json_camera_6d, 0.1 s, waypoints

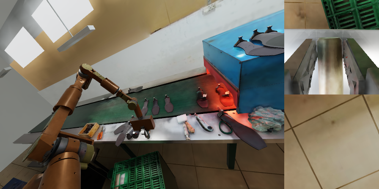R 811 661 246, 57 52 63, 71 7 -70, 84. L 40 300 702, 33 91 25, -89 22 40, 17. Base. Head 45 40. Camera 617, -40 -78 -47
{"right": {"position": [0.811, 0.661, 0.246], "rotation": [0.412, -0.850, 0.329, 0.711, 0.074, -0.699], "gripper": 0.084}, "left": {"position": [0.040, 0.300, 0.702], "rotation": [-0.305, 0.353, -0.885, -0.892, 0.220, 0.395], "gripper": 0.017}, "base": [0.000, 0.000, 0.000], "head": [0.787, 0.697]}

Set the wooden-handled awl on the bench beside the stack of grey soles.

{"right": {"position": [0.811, 0.661, 0.246], "rotation": [0.410, -0.851, 0.327, 0.711, 0.074, -0.699], "gripper": 0.084}, "left": {"position": [0.044, 0.305, 0.705], "rotation": [-0.307, 0.354, -0.884, -0.890, 0.222, 0.398], "gripper": 0.000}, "base": [0.000, 0.000, 0.000], "head": [0.786, 0.697]}
